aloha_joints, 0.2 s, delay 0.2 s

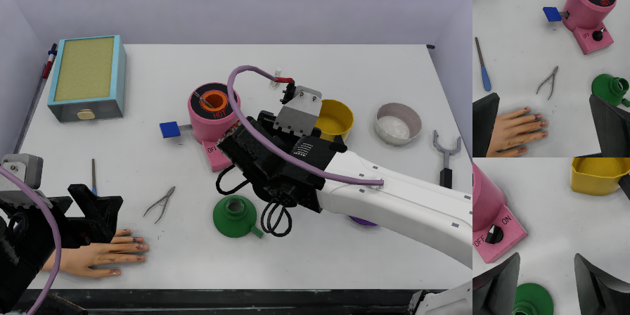R joints 54 95 73 -38 51 61, 313 -70 169, 83 -21 -52, -31 -94 -11, 53. L joints -24 17 36 -40 -10 -20, 186 250 214, 92 -19 -34, -10 -96 26, 93. Camera -35 16 727, 51 -1 -86, -1 -100 1
[-0.413, 0.299, 0.627, -0.695, -0.182, -0.351, 1.00, 0.934, 1.656, 1.270, -0.667, 0.890, 1.057, 0.57]

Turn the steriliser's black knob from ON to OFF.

[-0.413, 0.299, 0.627, -0.695, -0.182, -0.351, 1.00, 0.907, 1.995, 1.692, -0.898, 0.808, 1.144, 0.48]
